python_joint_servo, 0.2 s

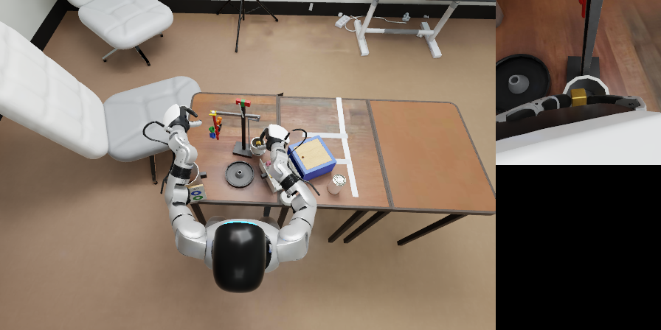R joints -41 -25 44 14 -12 51 13, 471 -50 102, 15 65 -75, 98 -21 2, 17, tips -19 120 167, -20 148 171, -20 111 95, -39 113 88, -57 125 83. L joints -44 32 -14 12 30 62 -33, 495 195 228, 47 -61 -64, 81 58 5, 21, tips 5 118 168, 5 151 171, 13 112 98, 34 115 95, 53 125 92. Camera -173 -20 1067, 49 1 -87, 4 -100 0
right.servo_j([-0.718, -0.441, 0.776, 0.252, -0.211, 0.885, 0.235])
right.gripper.move(0.017)
right.move_thumb(-0.019, 0.120, 0.167)
right.move_index(-0.020, 0.148, 0.171)
right.move_middle(-0.020, 0.111, 0.095)
right.move_ring(-0.039, 0.113, 0.088)
right.move_little(-0.057, 0.125, 0.083)
left.servo_j([-0.773, 0.561, -0.250, 0.207, 0.517, 1.080, -0.568])
left.gripper.move(0.021)
left.move_thumb(0.005, 0.118, 0.168)
left.move_index(0.005, 0.151, 0.171)
left.move_middle(0.013, 0.112, 0.098)
left.move_ring(0.034, 0.115, 0.095)
left.move_little(0.053, 0.125, 0.092)

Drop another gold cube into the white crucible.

right.servo_j([-0.722, -0.440, 0.776, 0.253, -0.211, 0.882, 0.233])
right.gripper.move(0.000)
left.gripper.move(0.026)
left.move_thumb(0.005, 0.119, 0.168)
